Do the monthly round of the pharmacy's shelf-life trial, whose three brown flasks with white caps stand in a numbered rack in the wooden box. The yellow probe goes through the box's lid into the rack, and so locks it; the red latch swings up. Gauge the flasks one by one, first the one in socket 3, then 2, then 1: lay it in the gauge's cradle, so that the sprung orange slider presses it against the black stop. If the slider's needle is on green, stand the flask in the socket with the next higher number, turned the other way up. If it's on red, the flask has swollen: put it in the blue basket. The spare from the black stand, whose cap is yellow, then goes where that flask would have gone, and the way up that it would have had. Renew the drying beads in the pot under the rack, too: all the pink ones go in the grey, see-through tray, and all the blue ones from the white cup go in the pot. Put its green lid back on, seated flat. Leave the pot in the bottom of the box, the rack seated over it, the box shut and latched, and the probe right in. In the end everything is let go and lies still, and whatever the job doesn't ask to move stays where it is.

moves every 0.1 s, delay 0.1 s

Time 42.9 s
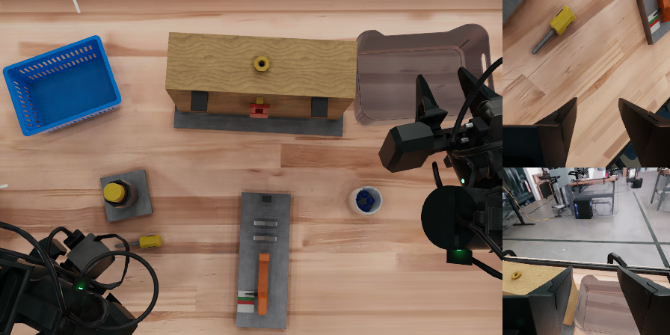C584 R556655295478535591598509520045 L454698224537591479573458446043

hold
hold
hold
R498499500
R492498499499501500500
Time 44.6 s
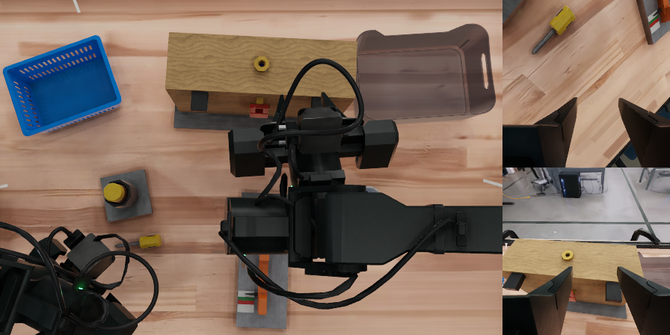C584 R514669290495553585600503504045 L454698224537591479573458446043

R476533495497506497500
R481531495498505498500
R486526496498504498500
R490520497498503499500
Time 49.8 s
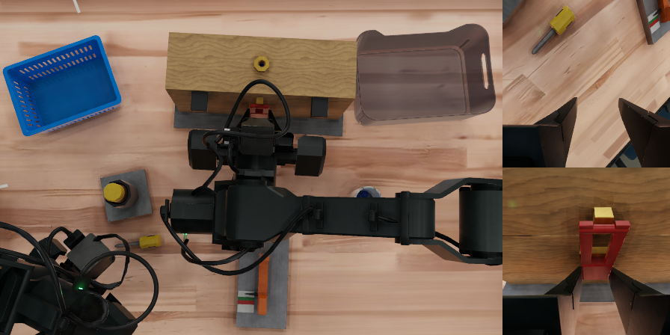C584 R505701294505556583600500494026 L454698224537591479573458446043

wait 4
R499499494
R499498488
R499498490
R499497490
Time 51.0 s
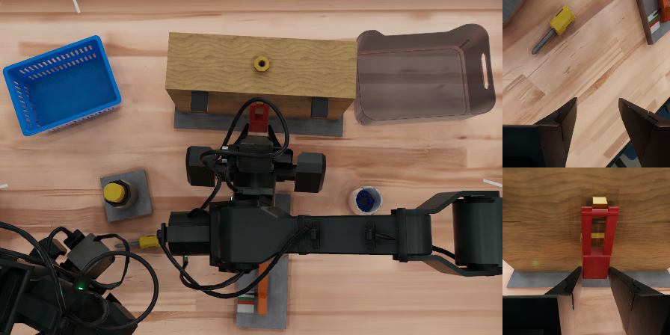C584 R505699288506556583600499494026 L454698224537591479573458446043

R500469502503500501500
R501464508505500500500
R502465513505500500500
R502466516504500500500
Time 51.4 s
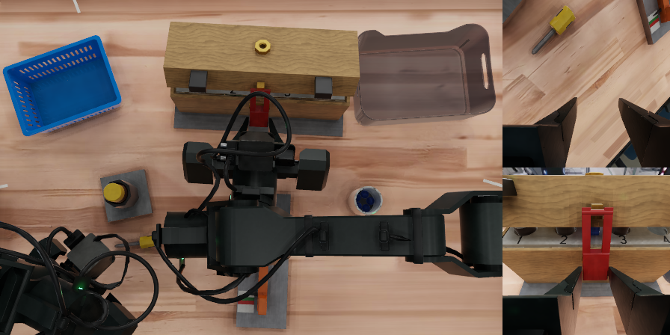C584 R505686290506551586600500494026 L454698224537591479573458446043

R502467518504500500500
R502468520504501500500
R502470522503500500500
R503472525503500500500
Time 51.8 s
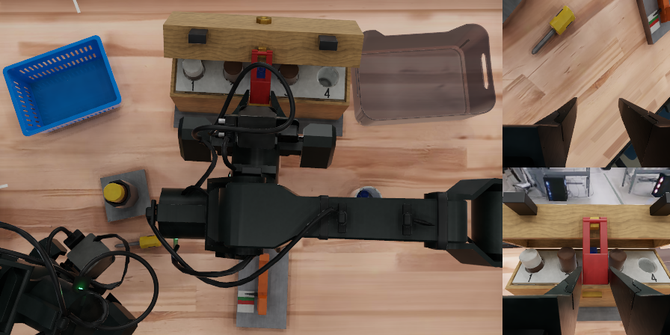C584 R505674297506547588600499494026 L454698224537591479573458446043

R503481521
R501489516
R501492513
R501492514501500500500
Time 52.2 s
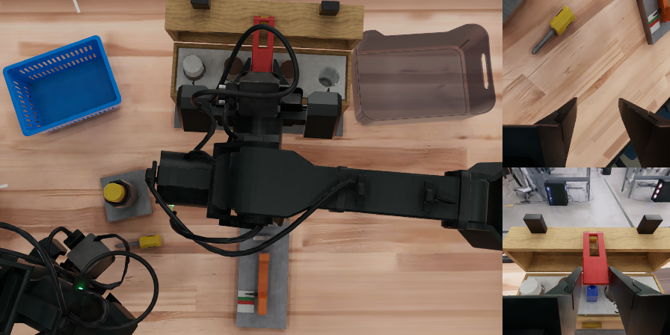C584 R506668304506546589600499494026 L454698224537591479573458446043

R501493513
R502495513
R501497514501500500500
R501497515
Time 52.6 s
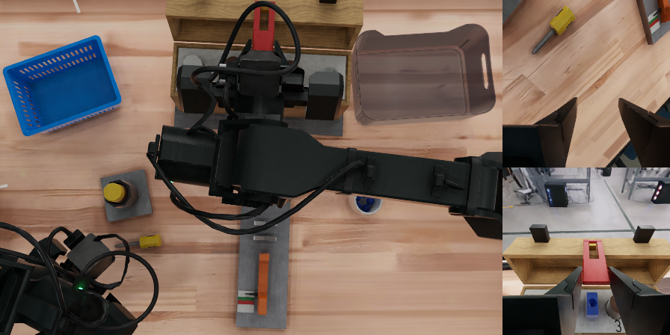C584 R506666310506545589600499494026 L454698224537591479573458446043

R501496515501500500500
R502497513
R501499513
R501500514501500500500
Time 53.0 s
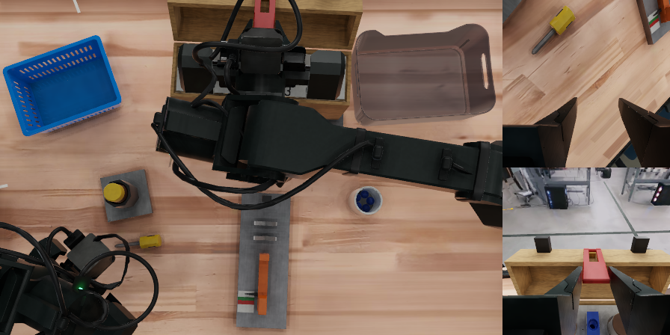C584 R506665315506544589600499494026 L454698224537591479573458446043

R501500515
R501500514
R501500512
R500500507
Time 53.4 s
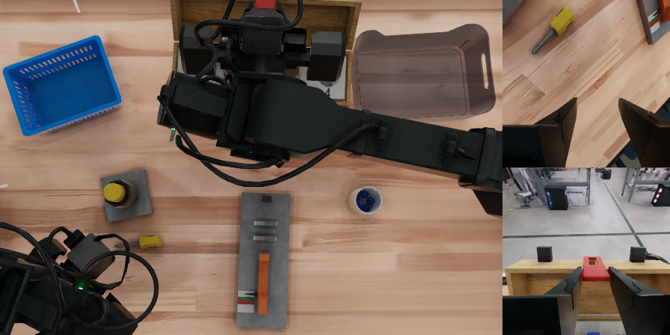C584 R507665321506544590600499494026 L454698224537591479573458446043

R500500507
R501499508501501501500
R501500509
R501500508
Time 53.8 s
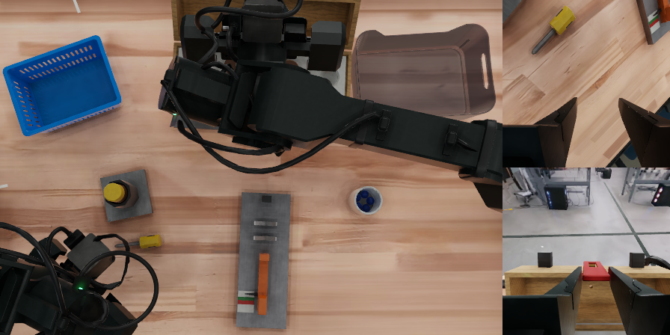C584 R507666324506544590600499494026 L454698224537591479573458446043

R501499507
R501499507
R501499507
R500498504
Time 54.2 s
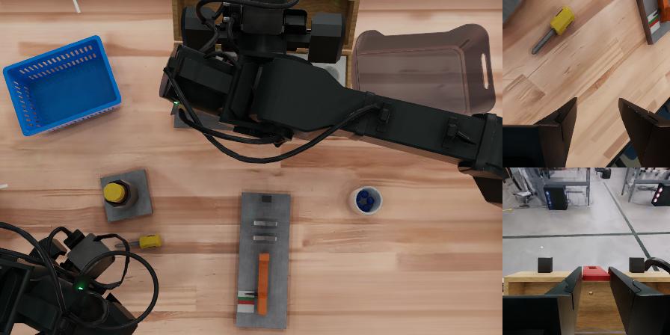C584 R507666326506544590600499494026 L454698224537591479573458446043

R500499504
R500499504
R501500505
R500499504
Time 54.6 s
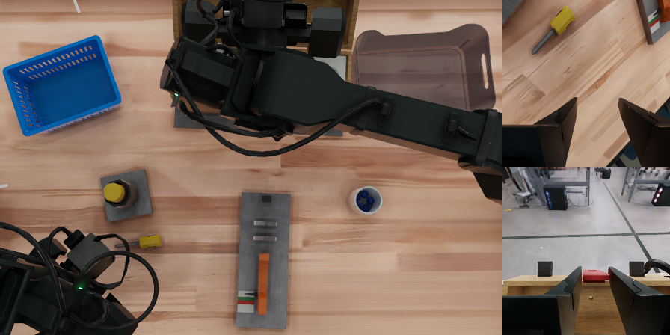C584 R507667328506544590600499494026 L454698224537591479573458446043

R500500504
R500499504
R501499504
R501499505
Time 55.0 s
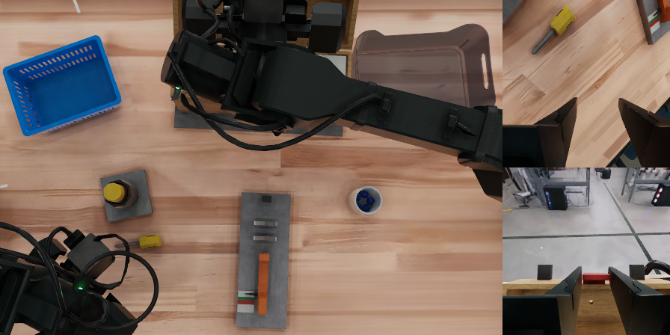C584 R507667329506544590600499494026 L454698224537591479573458446043

R500500504
R500499504
R501499505
R501499504
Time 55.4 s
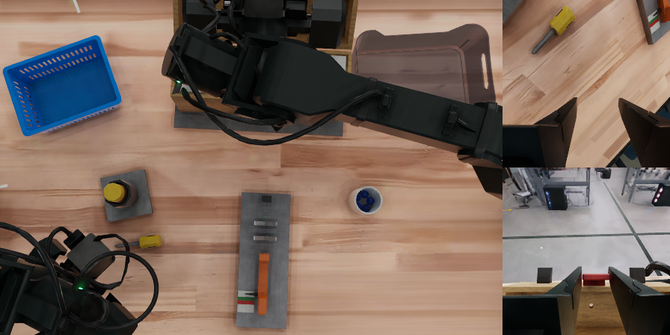C584 R507667331506544590600499494026 L454698224537591479573458446043

R500499502501500500519
R500499501501500500519
R501499501501500500513
hold
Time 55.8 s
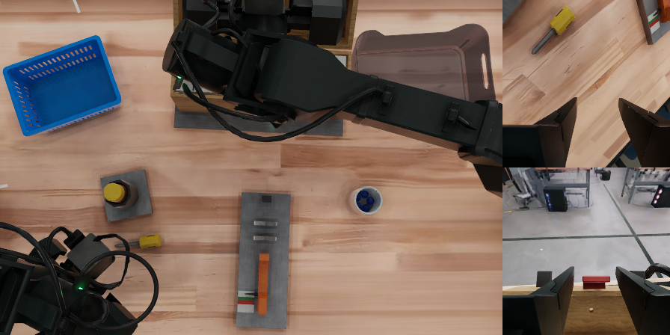C584 R507667331506543590600499494044 L454698224537591479573458446043

hold
hold
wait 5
R499489489
R498478478
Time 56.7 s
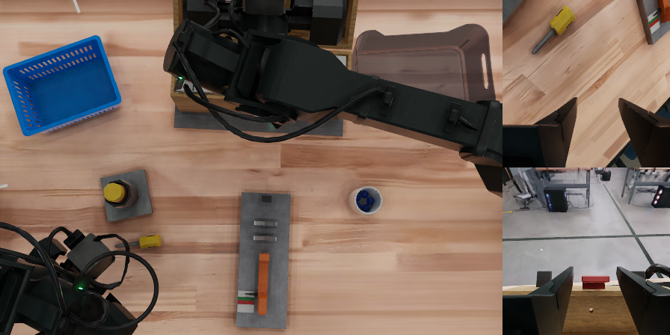C584 R507665331506543590600499494044 L454698224537591479573458446043

R499483478499492500500
R502496484498484498500
R502505490497479496500
R502505490497479497500
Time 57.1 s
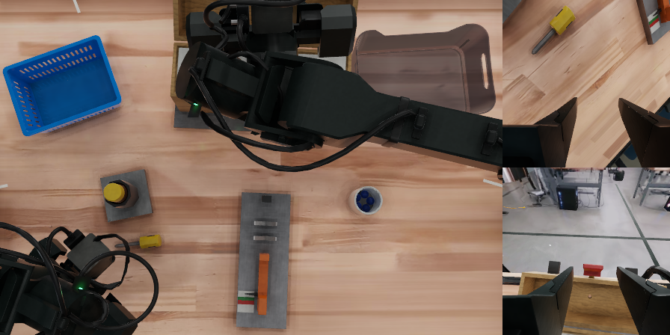C584 R507662323491545589599497512044 L454698224537591479573458446043

R503505490498480498500
R503507490498480497500
R502507490498479497500
R503508490498479497500
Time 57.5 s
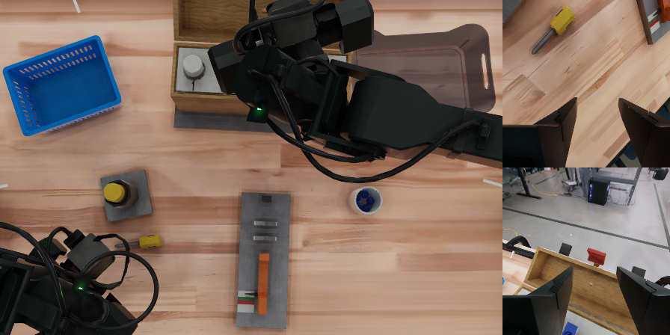C584 R509663319468549581592495539044 L454698224537591479573458446043

R504510490498479497500
R504510491498479497500
R503510491498479497500
R503511491498480497500
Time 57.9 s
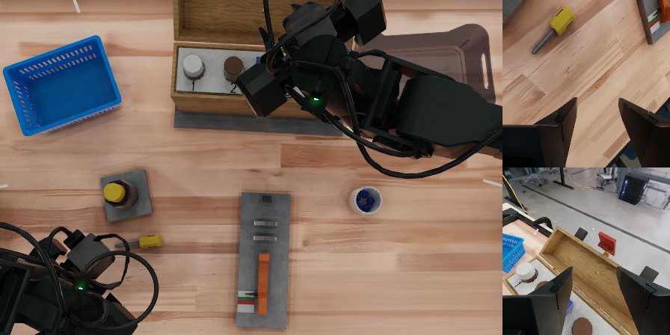C584 R511667315448554567577494564044 L454698224537591479573458446043

R504512491498480497500
R505511492498480497500
R503507494498487498500
R502506495499489498500
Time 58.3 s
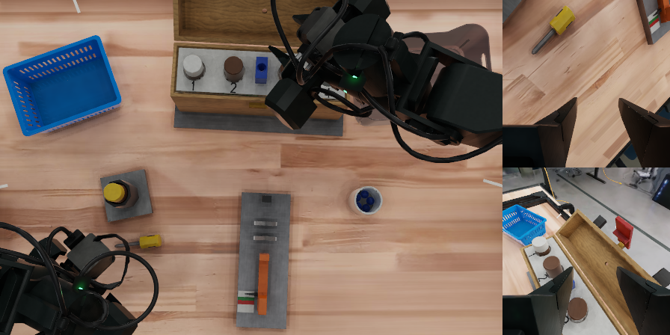C584 R512671312435558550558495581044 L454698224537591479573458446043

R503506495499488498500
R504508495498487498500
R503507494498487499500
R503506495499489499500
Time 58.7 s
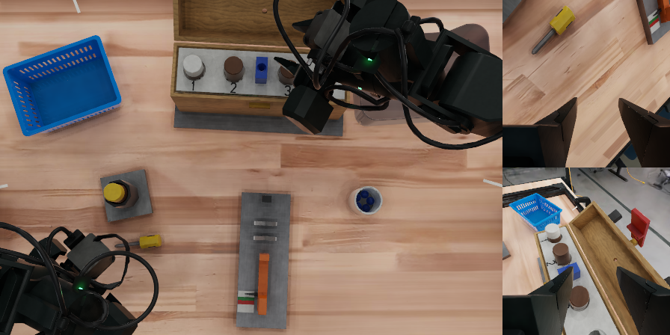C584 R514673310429560538545496589044 L454698224537591479573458446043

R503506496499490499500
R502506496499490498500
R502505496499491498500
R502504496499492499500
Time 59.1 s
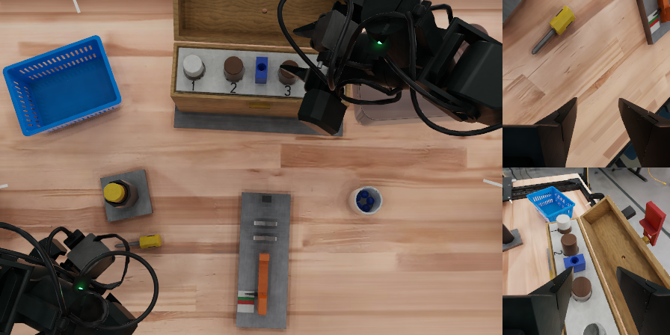C584 R515675308426562527532497595044 L454698224537591479573458446043

R502505497499493499500
R502504497499494499500
R502504498499494499500
R501503498499494499500
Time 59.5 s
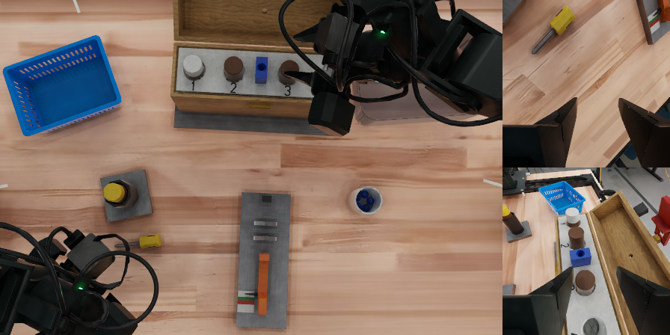C584 R515676306424562519523498597044 L454698224537591479573458446043

R501503498500496499500
R501502498500496499500
R502503498499495499500
R501503497499494499500
